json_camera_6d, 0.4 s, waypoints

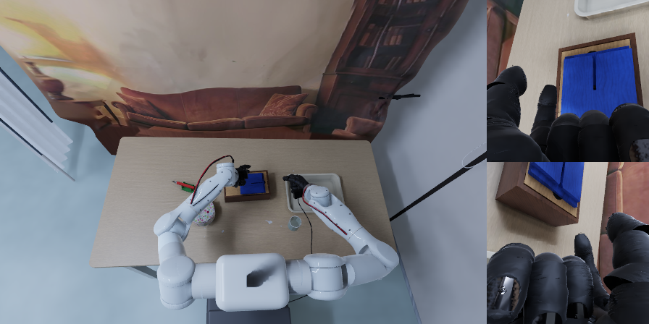R 206 87 1373, -80 -54 26, -22 -13 -97, 32, tips 5 -129 190, 5 -168 193, -6 -135 119, 4 -134 105, 26 -135 103. L 28 37 1389, 63 -58 52, -18 55 82, 31, tips 14 133 192, 18 174 189, -2 143 106, 14 142 90, 39 133 86. Camera 1410, 0 -50 -87
{"right": {"position": [0.206, 0.087, 1.373], "rotation": [-0.556, 0.831, 0.010, -0.218, -0.135, -0.967], "gripper": 0.032, "thumb": [0.005, -0.129, 0.190], "index": [0.005, -0.168, 0.193], "middle": [-0.006, -0.135, 0.119], "ring": [0.004, -0.134, 0.105], "little": [0.026, -0.135, 0.103]}, "left": {"position": [0.028, 0.037, 1.389], "rotation": [0.759, 0.605, -0.238, -0.178, 0.545, 0.819], "gripper": 0.031, "thumb": [0.014, 0.133, 0.192], "index": [0.018, 0.174, 0.189], "middle": [-0.002, 0.143, 0.106], "ring": [0.014, 0.142, 0.090], "little": [0.039, 0.133, 0.086]}}

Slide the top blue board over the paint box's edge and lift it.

{"right": {"position": [0.207, 0.084, 1.373], "rotation": [-0.613, 0.788, -0.058, -0.221, -0.242, -0.945], "gripper": 0.035, "thumb": [0.005, -0.129, 0.190], "index": [0.005, -0.168, 0.193], "middle": [-0.006, -0.136, 0.119], "ring": [0.004, -0.134, 0.105], "little": [0.026, -0.135, 0.103]}, "left": {"position": [0.052, 0.022, 1.418], "rotation": [0.815, 0.521, -0.254, -0.156, 0.620, 0.769], "gripper": 0.034, "thumb": [0.014, 0.134, 0.192], "index": [0.018, 0.173, 0.189], "middle": [-0.002, 0.143, 0.106], "ring": [0.014, 0.142, 0.090], "little": [0.039, 0.133, 0.086]}}
